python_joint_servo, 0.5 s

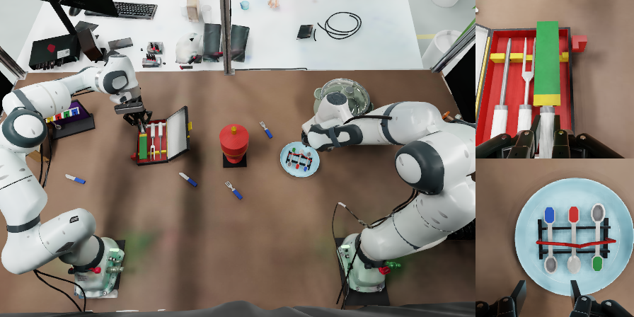R joints 14 7 4 -142 -3 149 -140, 451 -383 83, 0 0 -100, 35 94 0, 55. L joints 30 56 -52 -87 32 99 146, 570 424 62, -44 -7 -90, -11 99 -2, 18. Camera -150 -28 1208, 44 -1 -90, -1 -100 0
right.servo_j([0.252, 0.124, 0.072, -2.481, -0.045, 2.608, -2.444])
right.gripper.move(0.055)
left.servo_j([0.531, 0.972, -0.912, -1.527, 0.553, 1.720, 2.546])
left.gripper.move(0.018)

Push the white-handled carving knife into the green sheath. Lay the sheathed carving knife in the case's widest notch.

right.servo_j([0.253, 0.124, 0.072, -2.481, -0.045, 2.609, -2.446])
left.servo_j([0.522, 0.988, -0.900, -1.523, 0.565, 1.732, 2.545])
left.gripper.move(0.000)
